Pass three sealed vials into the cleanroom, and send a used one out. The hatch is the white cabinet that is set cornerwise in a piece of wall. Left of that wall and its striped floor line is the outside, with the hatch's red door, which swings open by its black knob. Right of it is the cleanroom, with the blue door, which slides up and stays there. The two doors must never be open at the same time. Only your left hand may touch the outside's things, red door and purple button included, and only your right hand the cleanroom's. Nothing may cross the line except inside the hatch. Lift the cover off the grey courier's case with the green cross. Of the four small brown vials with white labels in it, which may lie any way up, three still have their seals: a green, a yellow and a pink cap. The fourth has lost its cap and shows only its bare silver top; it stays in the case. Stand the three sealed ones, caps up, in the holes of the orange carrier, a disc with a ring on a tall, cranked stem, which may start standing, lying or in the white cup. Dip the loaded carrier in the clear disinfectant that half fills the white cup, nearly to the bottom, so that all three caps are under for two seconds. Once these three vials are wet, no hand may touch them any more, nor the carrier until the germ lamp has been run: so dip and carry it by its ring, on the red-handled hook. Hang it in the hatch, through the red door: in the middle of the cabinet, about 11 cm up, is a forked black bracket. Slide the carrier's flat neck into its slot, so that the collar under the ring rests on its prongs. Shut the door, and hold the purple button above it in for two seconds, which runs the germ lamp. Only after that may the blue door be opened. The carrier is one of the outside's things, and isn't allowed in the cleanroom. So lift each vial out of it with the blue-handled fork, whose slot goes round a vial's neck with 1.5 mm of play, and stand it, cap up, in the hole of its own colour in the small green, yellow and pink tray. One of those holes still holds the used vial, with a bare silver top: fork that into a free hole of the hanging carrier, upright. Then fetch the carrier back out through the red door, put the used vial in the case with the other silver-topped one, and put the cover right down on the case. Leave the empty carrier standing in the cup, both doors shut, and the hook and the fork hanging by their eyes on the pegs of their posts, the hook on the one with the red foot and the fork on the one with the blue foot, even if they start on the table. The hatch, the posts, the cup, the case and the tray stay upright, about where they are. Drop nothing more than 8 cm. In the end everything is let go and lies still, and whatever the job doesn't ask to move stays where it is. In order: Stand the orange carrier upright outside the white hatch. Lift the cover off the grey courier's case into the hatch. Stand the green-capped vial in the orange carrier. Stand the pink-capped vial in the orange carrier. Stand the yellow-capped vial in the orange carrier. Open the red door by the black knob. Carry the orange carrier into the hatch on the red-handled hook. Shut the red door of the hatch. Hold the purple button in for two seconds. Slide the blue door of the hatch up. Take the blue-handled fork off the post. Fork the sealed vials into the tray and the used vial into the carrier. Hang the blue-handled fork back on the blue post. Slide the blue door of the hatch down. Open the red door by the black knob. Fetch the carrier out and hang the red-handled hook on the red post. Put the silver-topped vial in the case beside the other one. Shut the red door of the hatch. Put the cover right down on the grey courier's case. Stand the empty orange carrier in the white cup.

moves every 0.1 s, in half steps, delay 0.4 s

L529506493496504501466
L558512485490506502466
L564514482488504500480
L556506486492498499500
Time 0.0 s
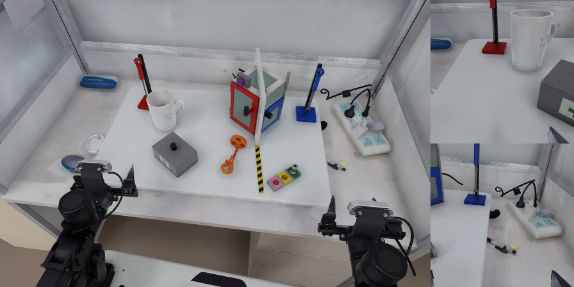C551 R580656326520512597596480482088 L431656354510514599600496491088

L559500489494498499500
L563496488495500497500
L564496494495500495500
L567498500493500495500
L571498501493502493500
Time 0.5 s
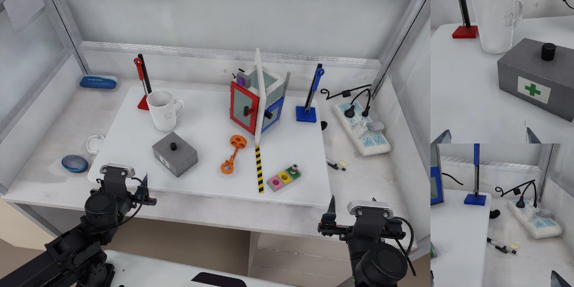C551 R580656326520512597596480482088 L445661349517524596598500483055

L574496505493504493500
L573498511493504495500
L572498513493504497500
L574500515493506497500
L577502518491506498500
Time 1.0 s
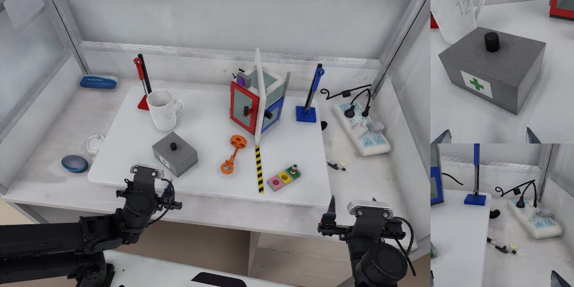C551 R580656326520512597596480482088 L464664347521534592597500477055

L575502519491506498500
L573502519489508498500
L573502519490508500500
L566504516490508502500
L540506509494504501500
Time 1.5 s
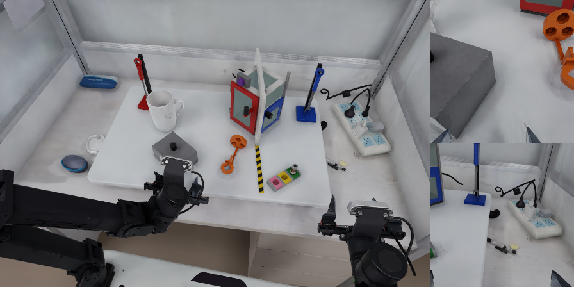C551 R580656326520512597596480482088 L481665351525540588596500473055

L532504508494502501500
L532502510494502501500
L532500508
L525502506496502501500
L521502504
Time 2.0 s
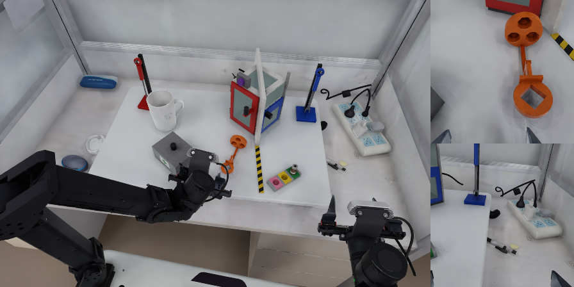C551 R580656326520512597596480482088 L495667355529546584595499468055

L519500503498502500500
L515500503498502500500
L515498503498502500500
L515500503496502501500
L513500504
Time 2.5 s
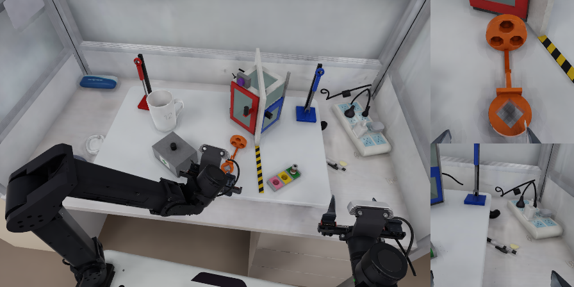C551 R580656326520512597596480482088 L501667356531549582594498466055

L507500503
hold
hold
hold
hold
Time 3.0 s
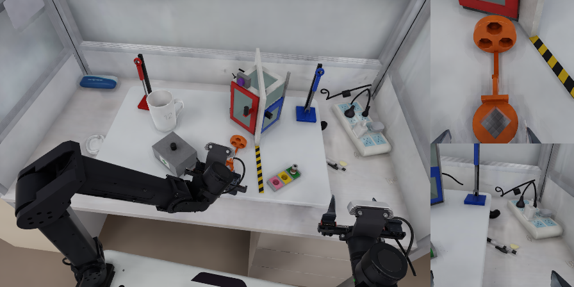C551 R580656326520512597596480482088 L504668357532551580593498465055

L499480486498500502500
L497462474497498507500
L496466480
L493486493
L492502499
L496498501
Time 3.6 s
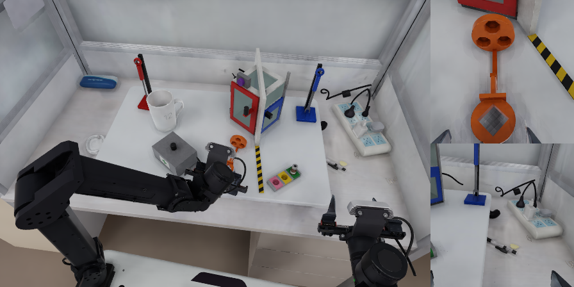C551 R580656326520512597596480482088 L504666356532552579593498464055

L496498501
L496498501
hold
hold
hold
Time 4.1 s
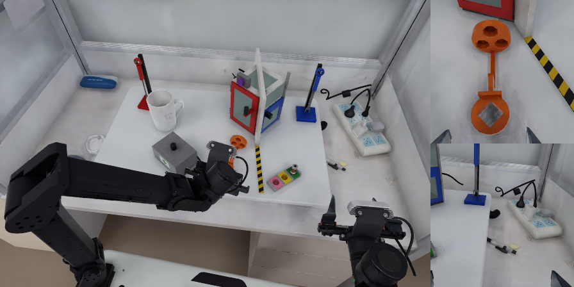C551 R580656326520512597596480482088 L504663354530553579594499465055

L502514510
L506526519
L510526521
L511522516
L512518512
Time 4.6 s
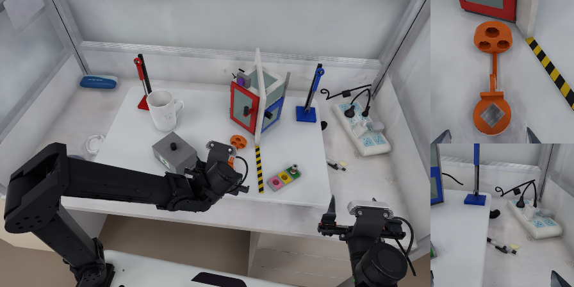C551 R580656326520512597596480482088 L504663354529552580594500466055

L510516512
L508514509
L508512509
L510514508
L510514508
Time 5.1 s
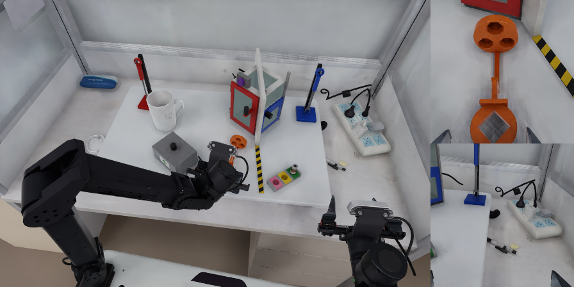C551 R580656326520512597596480482088 L505668358528553580594500467055

L510512508
L507506505
L507502503
L506500501
L506500501
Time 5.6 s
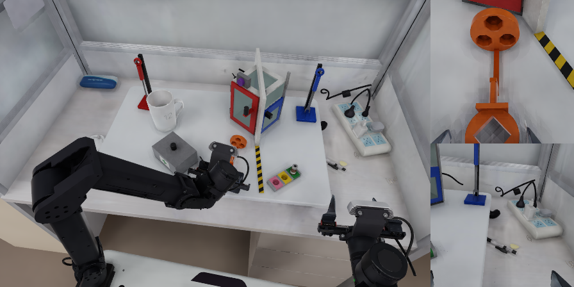C551 R580656326520512597596480482088 L505671360528553580594500467055

L506500501
L506502501
L504500501
hold
hold
L502500502500500498460
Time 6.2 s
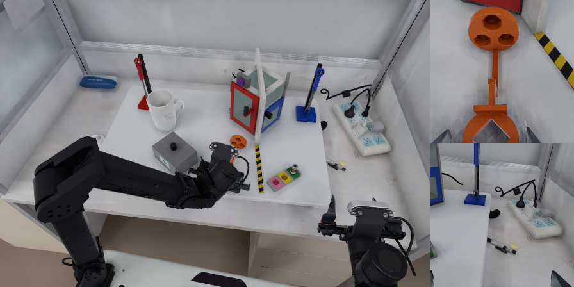C551 R580656326520512597596480482088 L506672360529553580594500466055

L500500502500500498460
L500500500500500500460
L500500500500500500463
L500500500500500500463
L500500500500500500463
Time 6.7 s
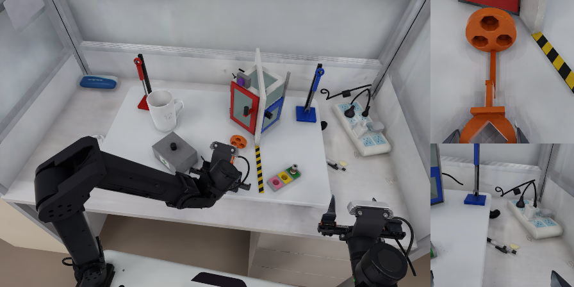C551 R580656326520512597596480482088 L506672361530553580594499466038

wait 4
L492466501497496496490
L484432503494490491490
L471430507490480481490
L459456510485474476490
L451478509479470475490
L455476508479470473490
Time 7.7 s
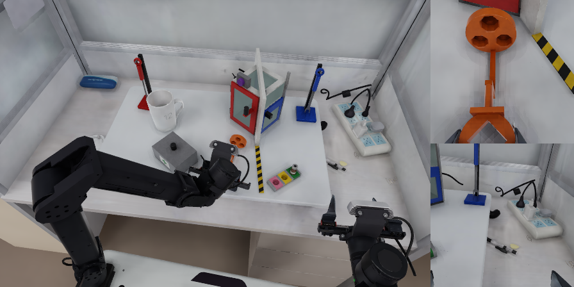C551 R580656326520512597596480482088 L506668361529553579594498466038

L457470508480470471490
L457470508482468471490
L455472508482468471490
L455472508482468471490
L457472508482468471490
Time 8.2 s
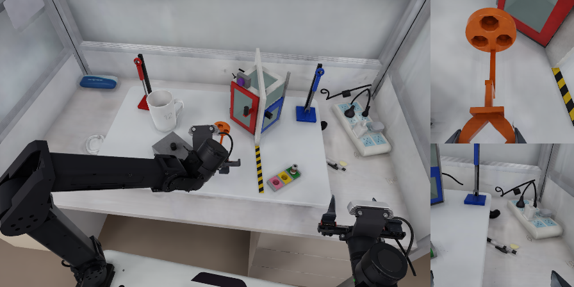C551 R580656326520512597596480482088 L497657364523557578597477488038

L457472508482468471490
L457472508482468471490
L457472508483468473490
L459474508483468473490
L456474506485468472490
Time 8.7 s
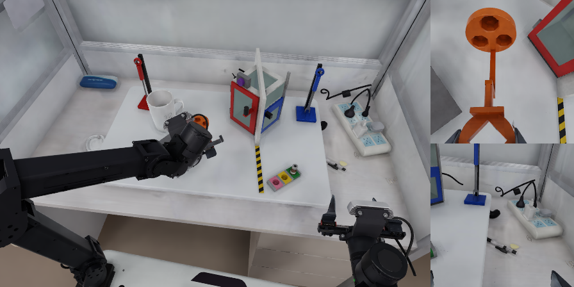C551 R580656326520512597596480482088 L487648367517563576587454519038

L456474506485468472490
L458472506485468472490
L458472506485468472490
L458474506485468472490
L458474506487468472490
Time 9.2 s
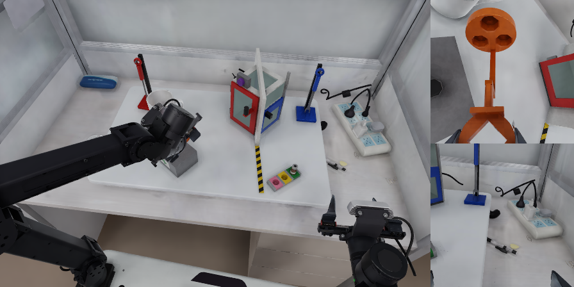C551 R580656326520512597596480482088 L478642370513568572569442543038

L460474505487466472490
L460474505487466472490
L460474505487466472490
L460476503487468472490
L460476503487468472490
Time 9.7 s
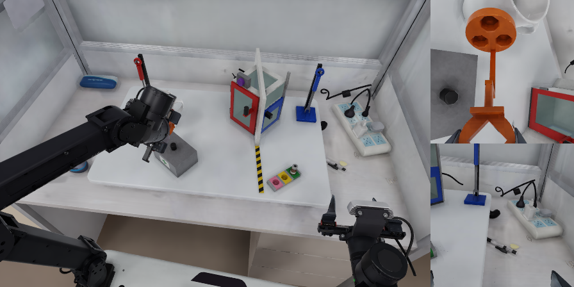C551 R580656326520512597596480482088 L467634374509573567537435566038

L460478503487466472490
L462482503487466472490
L462488501487466472490
L464494501487466472490
L464500501487466472490
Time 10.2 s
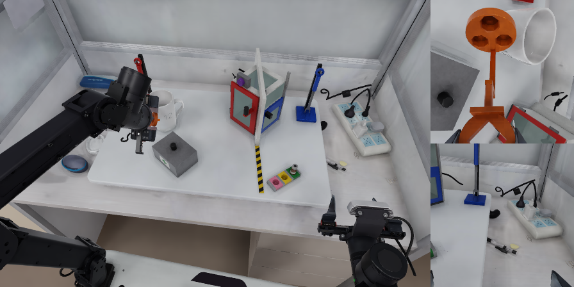C551 R580656326520512597596480482088 L458628377508577563507436577038

L464504501489466472490
L463512499489466472490
L463518497489466472490
L465524496489466472490
L465526498491466471490
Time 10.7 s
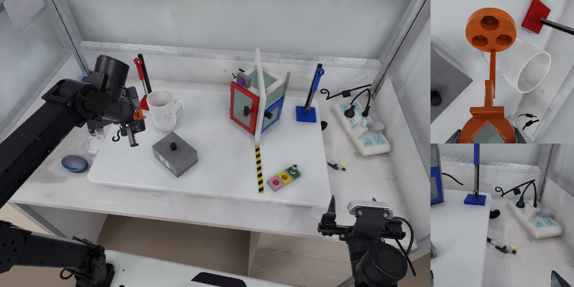C551 R580656326520512597596480482088 L448625379508580559472445579038

L465526500493466471490
L465526500493466471490
L467524500493466471490
L467524500493466471490
L467526498493466471490
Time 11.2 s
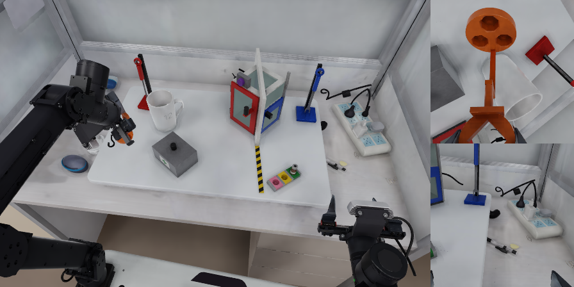C551 R580656326520512597596480482088 L436631379509583555438462569038

L467526498495466470490
L482516499496478480490
L484512501497482482490
L484514501496480480490
L482518499494478481490
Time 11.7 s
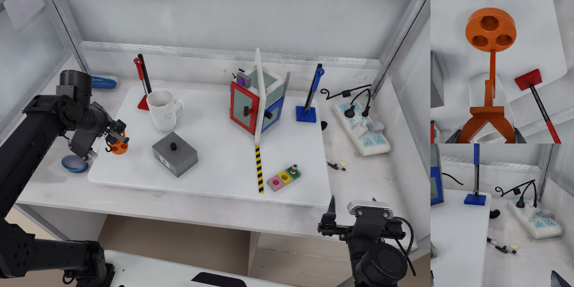C551 R580656326520512597596480482088 L427637379511584553417478552038

L490512500496488487490
L494510499498490488490
L494512499498490488490
L491512498498488488490
L489510498498488488490
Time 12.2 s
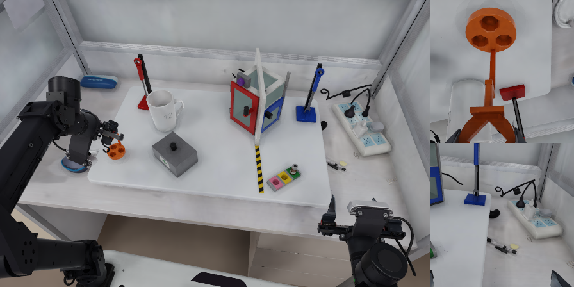C551 R580656326520512597596480482088 L421640379512584553408490537038

L492510499497488486490
L494508499497490486490
L500506498496494491490
L502506498497498494490
L504504497
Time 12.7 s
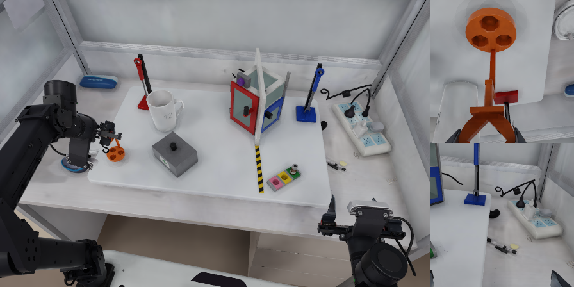C551 R580656326520512597596480482088 L418642379513584553404497529038

L504502497
L504502497
L504502497
L504502497
L504502497
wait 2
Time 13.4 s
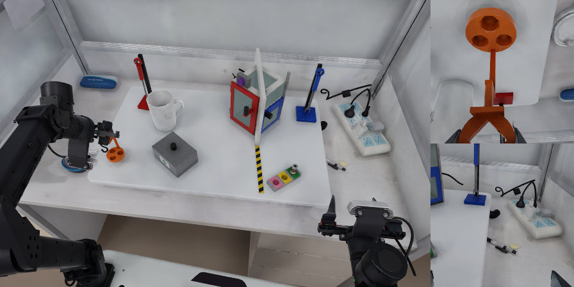C551 R580656326520512597596480482088 L417643379515584553403501525038

hold
L502506500
L502512502
L503514504
L501512506
L501512504
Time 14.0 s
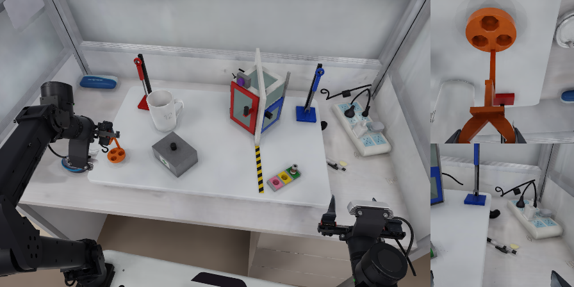C551 R580656326520512597596480482088 L417643379515584552403502525038

L501510504
L499504504
L498504502
hold
hold
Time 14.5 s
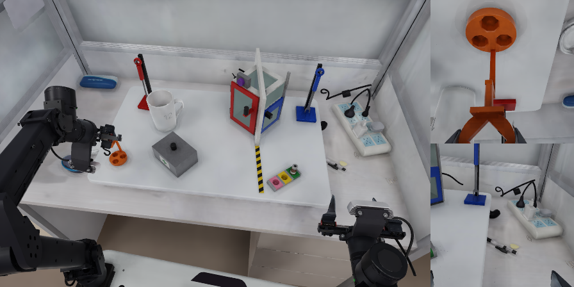C551 R580656326520512597596480482088 L418647378516584552403503525038

hold
hold
hold
hold
hold
hold
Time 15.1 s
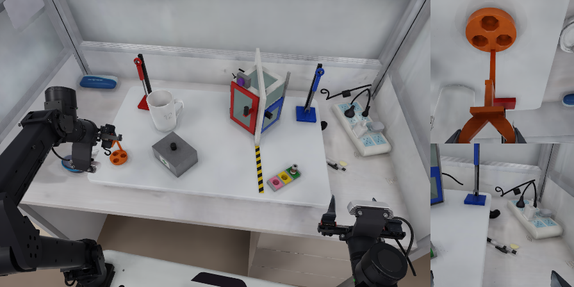C551 R580656326520512597596480482088 L418647379516584553403502525038

L500502498498500498517
L500502498498500498517
L500502498498500500514
hold
L500494502
L500494502
L500496502
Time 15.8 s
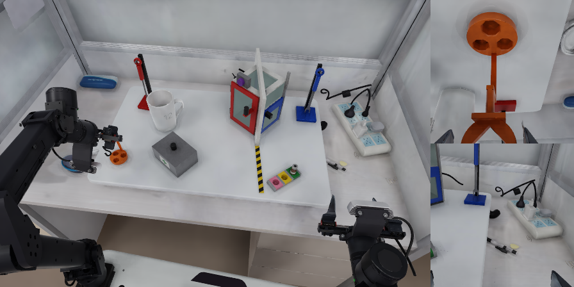C551 R580656326520512597596480482088 L418648379516584552403503525052

L500496502
hold
L498468490
L496442478
L504448479503514508500
L513474481504528513500
L516496489504536520500
L519500494506540521500
L520504498508540523500
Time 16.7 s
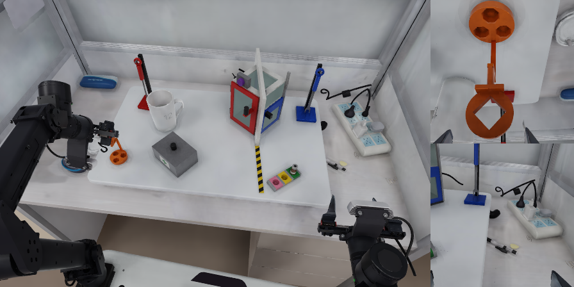C551 R580656326520512597596480482088 L417639377515583554404500526053

L520504498510540523500
L520506498510538523500
L518506501510538523500
L518506501510538523500
L518506501511540524500
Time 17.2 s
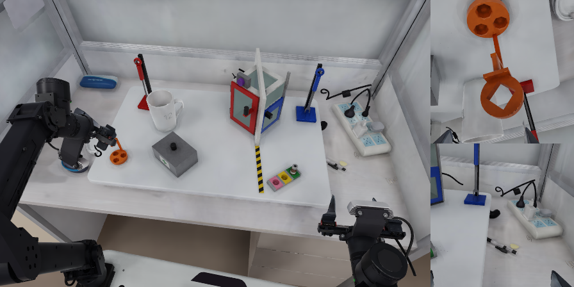C551 R580656326520512597596480482088 L421638376517583553415486550053

L518506501511540524500
L518506501510540523500
L518504501510538523500
L518506501512538522500
L518506501513538524500
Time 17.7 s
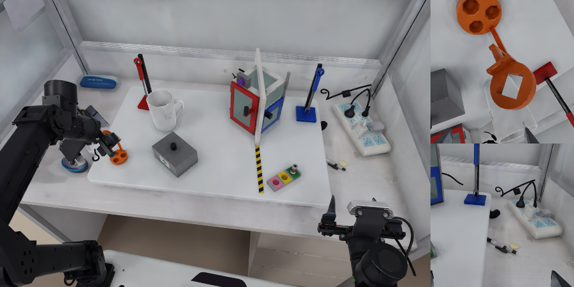C551 R580656326520512597596480482088 L426638375519582553437468571053

L518506501513538524500
L516504501513538524500
L514506501513538524500
L516506501515538524500
L516508501515538524500
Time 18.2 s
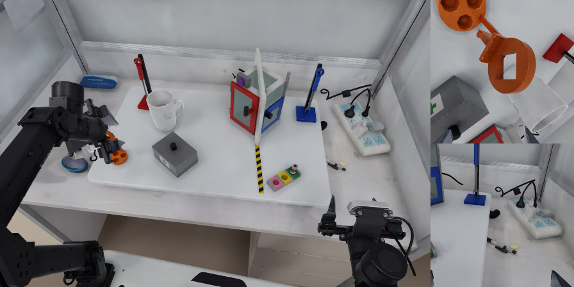C551 R580656326520512597596480482088 L432639375521582554467454582053

L517506503515538524500
L517504503515538524500
L517506503515538524500
L516508501515538524500
L516508501515538524500
